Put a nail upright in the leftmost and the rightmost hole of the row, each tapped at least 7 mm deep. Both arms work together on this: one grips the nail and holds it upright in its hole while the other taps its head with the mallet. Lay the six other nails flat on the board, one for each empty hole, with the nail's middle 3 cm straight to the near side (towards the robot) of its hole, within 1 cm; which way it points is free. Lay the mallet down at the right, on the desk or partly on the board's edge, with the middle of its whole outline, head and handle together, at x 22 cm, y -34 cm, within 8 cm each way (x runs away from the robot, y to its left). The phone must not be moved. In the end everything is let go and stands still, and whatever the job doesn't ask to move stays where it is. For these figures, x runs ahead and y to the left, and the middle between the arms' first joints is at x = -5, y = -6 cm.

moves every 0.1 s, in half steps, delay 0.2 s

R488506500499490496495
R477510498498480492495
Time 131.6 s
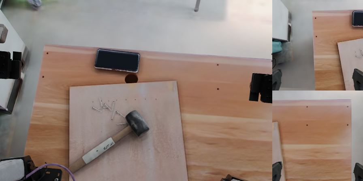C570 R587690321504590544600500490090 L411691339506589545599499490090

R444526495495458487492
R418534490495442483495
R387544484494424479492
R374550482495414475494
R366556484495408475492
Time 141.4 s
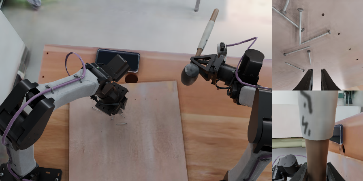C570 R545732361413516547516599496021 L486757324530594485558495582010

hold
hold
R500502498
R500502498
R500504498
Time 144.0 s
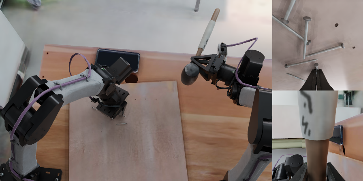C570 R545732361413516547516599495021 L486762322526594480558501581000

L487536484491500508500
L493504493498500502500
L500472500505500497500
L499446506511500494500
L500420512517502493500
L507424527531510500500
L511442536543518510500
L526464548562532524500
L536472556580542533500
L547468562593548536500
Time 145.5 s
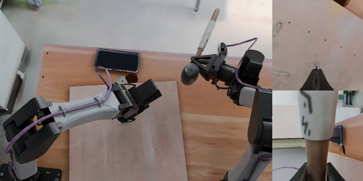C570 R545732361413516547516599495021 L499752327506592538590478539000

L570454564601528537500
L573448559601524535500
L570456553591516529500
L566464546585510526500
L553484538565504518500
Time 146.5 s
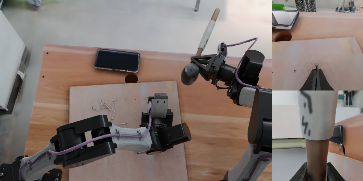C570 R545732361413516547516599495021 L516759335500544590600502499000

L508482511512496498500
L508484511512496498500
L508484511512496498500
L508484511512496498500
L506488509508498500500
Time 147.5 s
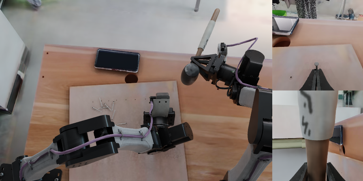C570 R545732361413516547516599495021 L517756336499538593600500501000

hold
R493500504500502498490 L496506503498500502500
R484500509 L495510505
R462502514501506496490 L495510505
R440502518503508495490 L495510505499500504500
R412506518502506500490 L496508503
R398510518500508502490 L496506501
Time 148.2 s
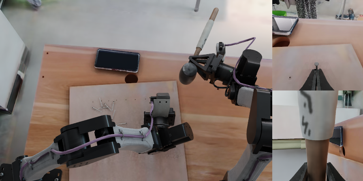C570 R540733361414517548518598496021 L517757337499538593600501501000

R405516517499508504490 L496502501
R417530515497508505490
R447534513493508504490
R465532511492506502490
R488520513496506501490
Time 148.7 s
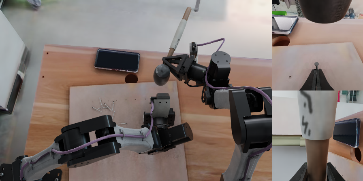C570 R519734360412516544517599498021 L517757336499538593600502500000

R499514515498508500490
R503512516498508500490
R503514516498508500490
R503514514498506500490
R503514514498506500490
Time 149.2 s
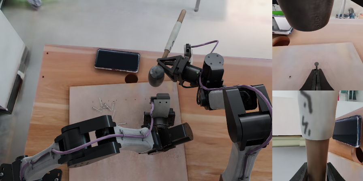C570 R518735360412516545517599496021 L517758336499538593600502501000

R502512512
R502504510
R502496508
R499492506
R499494504
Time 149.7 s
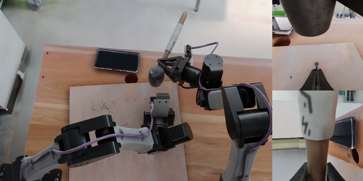C570 R518738361413517547517598494021 L517758337498538593600502501000

R498496502
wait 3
L501506496
L501512494499502504500
L501516494
L499520494
L499518494
L499518494
L501516494
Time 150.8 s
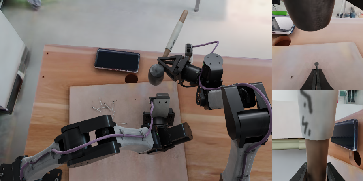C570 R518737362414517547516599495021 L516758337498538592600503501000

L501516496
L501516496
L501516496
L501516496
L500514498
L500508498
L500506498
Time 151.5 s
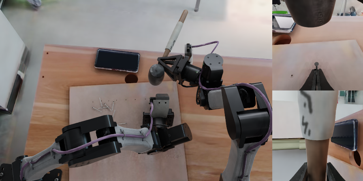C570 R518737362414517547516599495021 L516759337498538592600504501000

L500506498
L500506498
L500506498
L500504498
L500504498
L500504498
L500504498
L500504498
L500504498
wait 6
R505496487 L500502498500500498500
R509492476 L502502498501500494500
R510486459
R511478445
R510466449 L500504498
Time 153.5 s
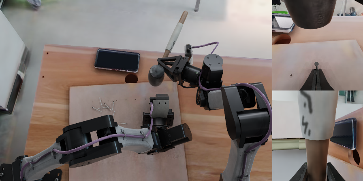C570 R518739359414519547517598491021 L516759337498537593600503501000

R509460462509500502490
R508526480511500502490 L500504498
R506596491508500500490
R502534489 L498504500496500501500
R498440482 L496506503
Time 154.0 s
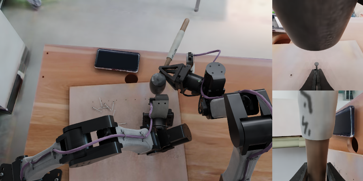C570 R519741354413517547517598494021 L516759337498537593600502501000

R504470487507500496490 L497498505
R507546496508502498490 L497498505
R505530493 L497500505
R503464483491500498490 L497500505496498499500
R504470489 L497498507
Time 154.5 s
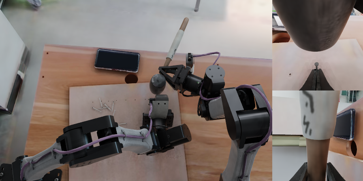C570 R519746354414517547516598493022 L516761336499538592600502500000

R507544496508500500490 L497498507
R504528491 L497498505
R500462480492500500490 L499498504
R501470485 L497498507
R507544495508500498490 L499496504
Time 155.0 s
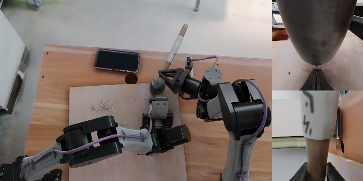C570 R519742354414517547516599493022 L516761336499539592600501500000

R504528491 L501498504
R500462480491500498490 L501500504
R501472485
R507546495
R505522493
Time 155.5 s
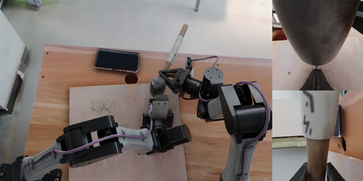C570 R519739354413516547516599496022 L516761336499540592600502500000

R500450482491500498490
R498402480
R499418486506500499490
R502478489
R504522487487500498490
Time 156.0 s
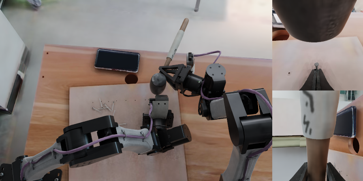C570 R519731354413514548515599500022 L516761336499540592600502500000

R504520489489500498490
R504514489494500499490
R502510491
R503506493
hold
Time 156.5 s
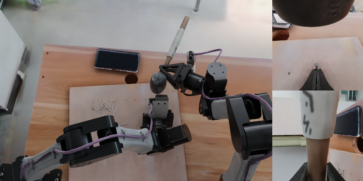C570 R519734353413517547516599495022 L516761336499540592600502500000

hold
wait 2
R508500498500498498490 L498500502500500500518
R518504496497496496490 L498500502500500500518
R538506498497492496490 L498500500500500502513
R560500502495492497490
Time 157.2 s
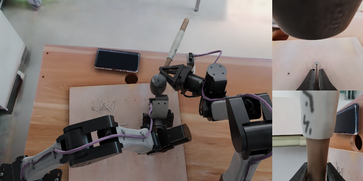C570 R519735352413518546517598494022 L517761336499540592600500501017

R586490513498492500490 L491488487501498506500
R599478525503492504490 L485478478500498510500
R596468530507494505490 L487448466498500511500
R585470528507494505490 L489418457498502511500
R554482516503494504490 L491412457492510520500
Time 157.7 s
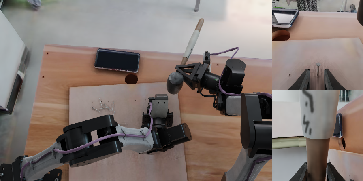C570 R540735358415519549518598494022 L514761335496542591600506502018

R535490509501494504490 L499408465486516521500
R513500502497494505490 L488424470471526540500
R504502497497494505490 L473444467459538561500
R500498498497494505490 L457454458444552578495
R500496500497494505490 L446458454434560587495
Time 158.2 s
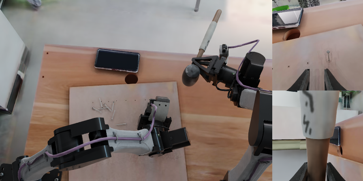C570 R546733360415518549518598496022 L511756329495554584595527488018

R500496500497494505490 L444454452427566582500
R500496500497494505490 L447450449421568575500
L447450447417572566500
L446452445414572558500
L449452447413572546500
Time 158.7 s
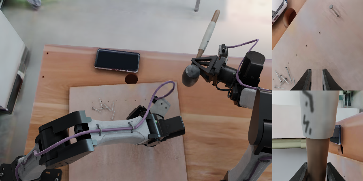C570 R546733360414517548516599496022 L500755322482583553561551440013

L451450449411572536500
L461466457417566523500
L466482462424560515500
L474512473443544509500
L482532481458532504500
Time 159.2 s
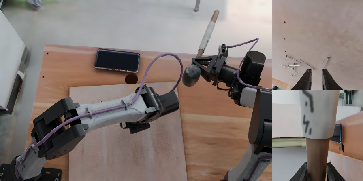C570 R546733359413516547516599495022 L490753316473596507522514403013

L491526487478520502500
L495514493492512500500
L501500494500508498500
L504494497504506497500
L508490500503506495500
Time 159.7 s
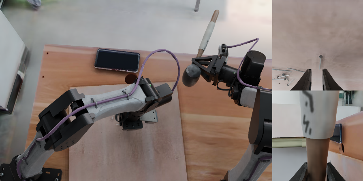C570 R546733359413516547516599495022 L487759314469595496514500401013

L508490500503506495500
L506490501504506497500
L506490501504506497500
L506490501504504497500
L504490501
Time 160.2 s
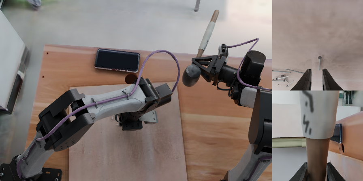C570 R546733359413516547516599495022 L487759314469595496513500401013

L504490501
L502490502
L502490500
L502490502
L502490502
L502490502
L502494502
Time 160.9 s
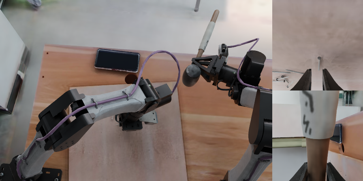C570 R546733359413516547516599495022 L487759314470595496513500401013

hold
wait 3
L493516495499504504500
L488532490496506509500
L485538489494506511500
L485542489492504512500
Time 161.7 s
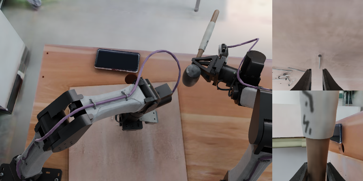C570 R546733359413516547516599495022 L487758314470595497511501401013

L484546491493502514500
L482548491493500514500
L482544491493500514500
L484542491493500514500
L484538491492500512500
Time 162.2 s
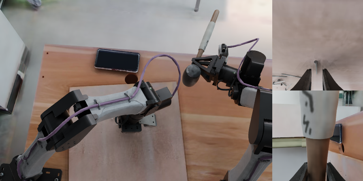C570 R546733359413516547516599495022 L486762313467594496510499401013

L484538491494500511500
L484536491494500511487
L484536493494500511487
L486536493494500511500
L486536493494500509500
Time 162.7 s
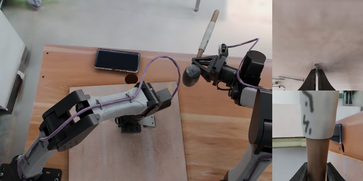C570 R546733359413516547516599495022 L485763313465594496510499400000

L486536493494500509500
L486536493494500509500
L496504499498500500500
L505472503502500491500
L511446506504498487500
L518420511506498480500
L523422514502494469500
L525438515496490460500
L516460521489482445500
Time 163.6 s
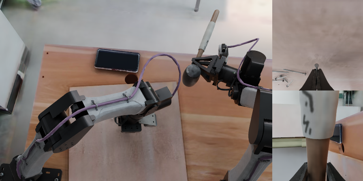C570 R546733359413516547516599495022 L487756314472596499510502400000

L507480525485478434500
L498484531487476425500
L506476540493476416500
L509470543500480410500
L511466547508484409500
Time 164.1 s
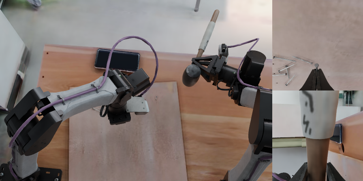C570 R546733359413516547516599495022 L480753318509599490527488405000

L510464549516488409500
L508460551523492410500
L507454554531496412500
L503448556540498414500
L501444557549502417500
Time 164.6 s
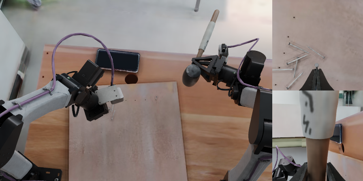C570 R546733359413516547516599495022 L472753323548588498535479409000

L495440558558504421500
L491436559565508428500
L487430558572510433500
L484436554576510442500
L481448549576510450500
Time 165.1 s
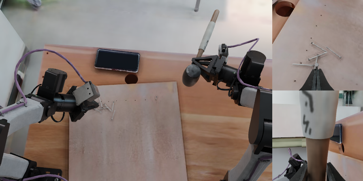C570 R546733359413516547516599495022 L465752329576561520536486408000

L486480533558510464500
L489500525546508474500
L497502515529508484500
L501504506518506488500
L505488507516506491500
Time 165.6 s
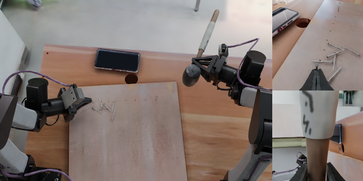C570 R546733360413516547516599495022 L459757333584543532537497407000

L505484505513506491500
L505480503511506492500
L505480503511506492500
L505480503511506492500
L505480503509506492500
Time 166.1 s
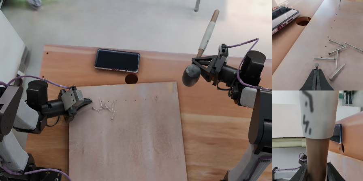C570 R546733360413516547516599495022 L459757333585541533536500407000

L502486502507506495500
L502492500505504497500
L502494502
hold
hold
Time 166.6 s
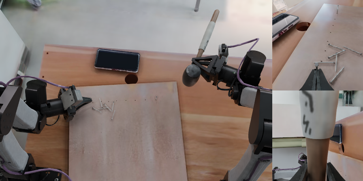C570 R546733360413516547516599495022 L460755333587537532534502406000

hold
hold
R492502502500502498490 L502508502496500501500
R482502504499504496490 L506514501
R456500505499506494490 L506514501494500501500
R435500503498508492490 L505512503
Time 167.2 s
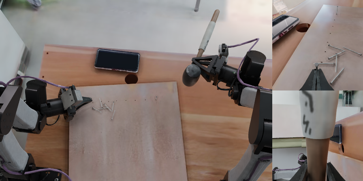C570 R546733360414517548516599495022 L460756333587537532533502406000

R399498494498506492490 L503504505
R380492489500508492490 L503502505
R362480491505510493490 L501500506
R352468493509512494490 L503500505
R348462494512514500490 L501500506
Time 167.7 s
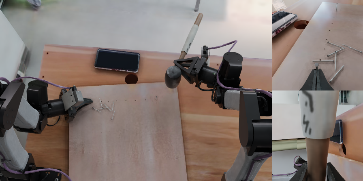C570 R525737358415524546522597489022 L460758333587538531533501406000

R349464491511514504490 L501500506
R356466494512514508490 L501500504
R359470500511514512490
R377476506511512512490
R395478505511510514490
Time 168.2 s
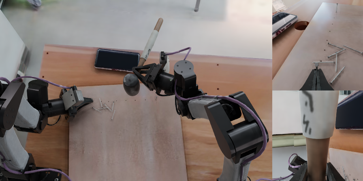C570 R491735352414524544523597492022 L461757333587538531533501406000

R426488507511508512490
R444494507511508512490
R470500512510508508490
R486500511509506506490
R494486511509506506490
